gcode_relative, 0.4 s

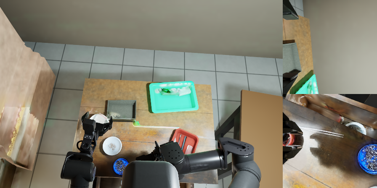R 282 -76 62, 1 0 -100, 92 38 0, 26. L 462 233 197, 95 -13 -29, -14 -99 0, 107. Camera 26 25 1342, 43 1 -90, 6 -100 1

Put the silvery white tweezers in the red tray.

T1 G91 G1 X-22.9 Y21.6 Z-13.1 A-0.1 B0.0 C-6.1 S24.7
